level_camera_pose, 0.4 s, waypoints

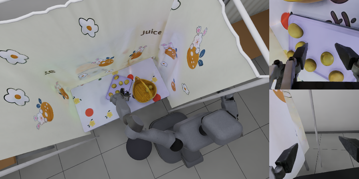R 598 1236 460, -61 26 75, 78 0 63, 88. L -131 1373 302, 10 90 42, -10 43 -90, 58. Camera 1470, -1 97 23, 100 1 0
R650809365439526575578500563088 L467843325510590542490543410058

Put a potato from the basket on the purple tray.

L498839328536579550530541414058
